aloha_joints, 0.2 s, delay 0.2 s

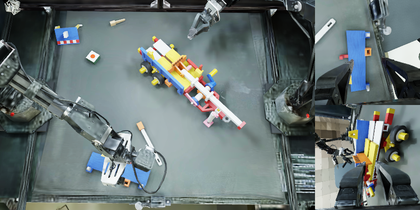R joints -60 24 15 69 83 -49, 222 -106 132, -58 73 -35, 34 -16 -92, 19. L joints -28 9 17 -12 44 -9, -236 102 86, -29 -21 -94, -94 24 23, 59. Camera -362 5 993, 35 0 -93, 1 -100 0
[-0.491, 0.163, 0.303, -0.209, 0.762, -0.163, 0.99, -1.054, 0.426, 0.267, 1.213, 1.450, -0.863, 0.31]

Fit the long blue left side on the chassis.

[-0.512, 0.157, 0.265, -0.116, 1.040, -0.201, 1.00, -1.054, 0.426, 0.267, 1.213, 1.450, -0.863, 0.31]
